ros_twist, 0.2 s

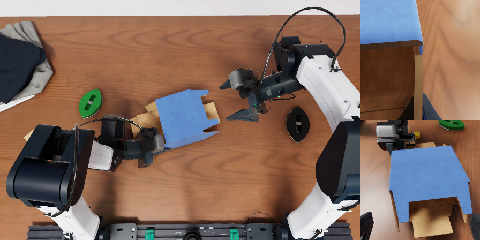R 339 -95 167, -10 84 -54, 99 11 -1, 87. L 252 69 17, 13 -91 -40, -99 -14 0, 3. Camera 61 32 795, 34 0 -94, 0 -100 0

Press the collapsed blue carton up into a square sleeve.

right_twist: {linear: {x: 0.000, y: 0.000, z: 0.000}, angular: {x: 0.00, y: 0.00, z: 0.00}}
right_gripper: {position: 0.086}
left_twist: {linear: {x: 0.001, y: -0.001, z: 0.002}, angular: {x: 0.00, y: -0.03, z: 0.02}}
left_gripper: {position: 0.000}
